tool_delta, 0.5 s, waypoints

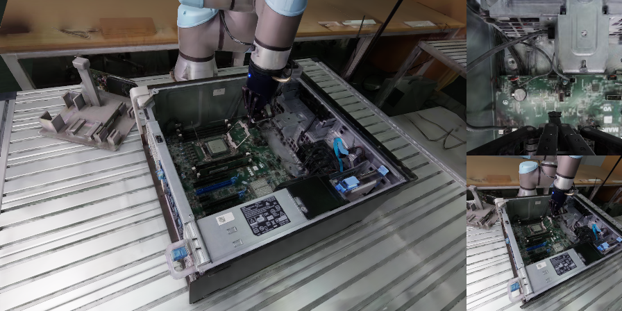R 105 410 470, 0 100 0, 42 0 -91, 0. Camera 499, 10 75 65, 99 -14 0

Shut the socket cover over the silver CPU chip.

R410500488
